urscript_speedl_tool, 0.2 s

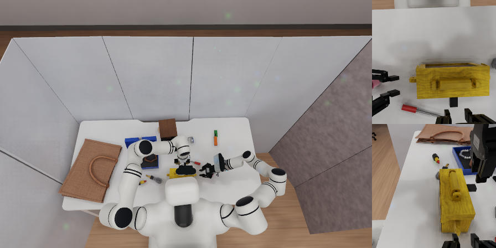R 118 1315 398, -72 70 -2, -2 0 100, 24. L 0 1270 439, 0 99 11, -100 0 -1, 29. Camera 1395, 2 87 49, 100 -2 0

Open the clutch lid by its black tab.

speedl(in_tool([0.000, 0.000, 0.000, 0.00, 0.00, 0.00]), a=5) # right
rq_move(155) # right
speedl(in_tool([-0.001, -0.009, -0.002, 0.02, -0.01, 0.02]), a=5) # left
rq_move(131) # left
